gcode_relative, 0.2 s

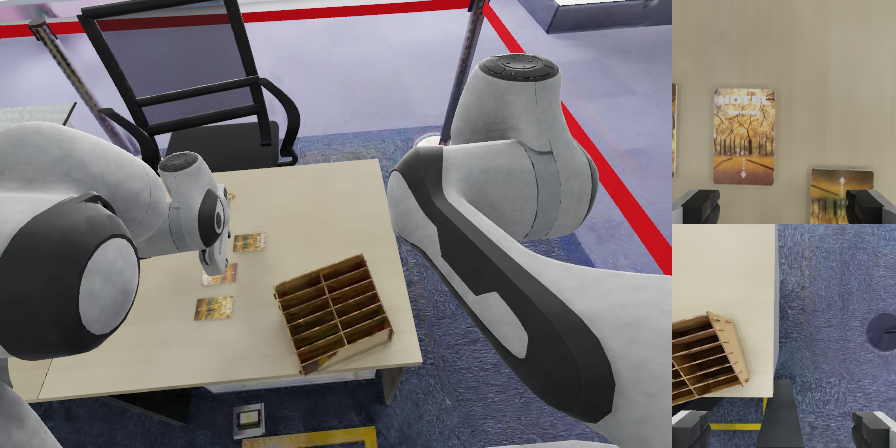R 336 -253 309, 1 -2 -100, 0 -100 2, 78. L 520 194 61, -1 -1 -100, 100 2 -1, 69. Camera 34 -61 777, 59 -2 -81, -9 -100 -4

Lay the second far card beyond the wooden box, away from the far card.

T2 G91 G1 X-9.0 Y7.7 Z-1.1 A0.1 B0.1 C-0.1 S71.7
